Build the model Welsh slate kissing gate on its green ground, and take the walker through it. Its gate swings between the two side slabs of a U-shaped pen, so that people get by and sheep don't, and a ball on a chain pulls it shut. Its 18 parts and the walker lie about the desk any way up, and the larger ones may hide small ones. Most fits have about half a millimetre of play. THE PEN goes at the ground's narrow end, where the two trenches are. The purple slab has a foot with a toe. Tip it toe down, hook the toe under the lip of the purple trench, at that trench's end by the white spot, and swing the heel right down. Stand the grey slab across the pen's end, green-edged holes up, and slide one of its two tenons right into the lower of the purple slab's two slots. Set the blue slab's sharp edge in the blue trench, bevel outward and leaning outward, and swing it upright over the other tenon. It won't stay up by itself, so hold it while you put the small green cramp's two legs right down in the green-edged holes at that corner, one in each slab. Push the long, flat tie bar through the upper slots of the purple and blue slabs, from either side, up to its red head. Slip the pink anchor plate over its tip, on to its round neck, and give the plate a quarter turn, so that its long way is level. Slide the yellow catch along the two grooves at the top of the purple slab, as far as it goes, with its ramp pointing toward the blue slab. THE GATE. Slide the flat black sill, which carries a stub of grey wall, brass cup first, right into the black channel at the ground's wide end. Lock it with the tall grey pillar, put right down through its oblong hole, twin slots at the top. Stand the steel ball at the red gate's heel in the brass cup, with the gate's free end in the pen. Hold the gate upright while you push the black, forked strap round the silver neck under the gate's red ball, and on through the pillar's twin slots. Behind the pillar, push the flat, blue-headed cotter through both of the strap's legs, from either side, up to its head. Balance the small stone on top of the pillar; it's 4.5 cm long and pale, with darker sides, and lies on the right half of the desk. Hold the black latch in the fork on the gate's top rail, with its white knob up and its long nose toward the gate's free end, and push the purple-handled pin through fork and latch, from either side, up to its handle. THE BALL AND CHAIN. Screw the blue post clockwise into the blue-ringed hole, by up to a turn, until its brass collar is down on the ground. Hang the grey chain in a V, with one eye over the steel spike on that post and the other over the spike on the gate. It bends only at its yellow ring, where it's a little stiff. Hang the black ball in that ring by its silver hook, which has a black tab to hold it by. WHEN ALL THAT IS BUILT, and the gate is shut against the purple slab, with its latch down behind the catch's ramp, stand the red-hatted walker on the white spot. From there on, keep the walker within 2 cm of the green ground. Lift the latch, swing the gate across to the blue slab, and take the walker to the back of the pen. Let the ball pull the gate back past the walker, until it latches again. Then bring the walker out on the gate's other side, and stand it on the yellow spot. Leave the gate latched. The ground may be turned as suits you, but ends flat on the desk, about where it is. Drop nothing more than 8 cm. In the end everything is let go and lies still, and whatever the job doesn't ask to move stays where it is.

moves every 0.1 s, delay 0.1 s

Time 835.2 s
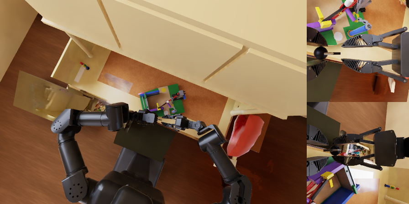C583 R516742249421560513518502598023e592682163 L506748251559580491485500401027e393697242

R497501499
R497501499
R497501499
R497502499
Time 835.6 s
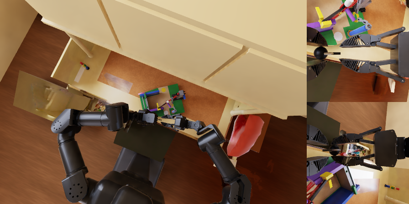C583 R515743249421560513518502598023e592682163 L506748251559580491485500401027e393697242

R497502499
R497502499
R497502500
R497502500
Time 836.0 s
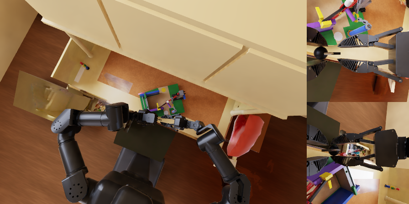C583 R514743249421560513518502598023e591682164 L506748251559580491485500401027e393697242

R497501500
R498501500
R499501499500500500477
R500500499500500500477
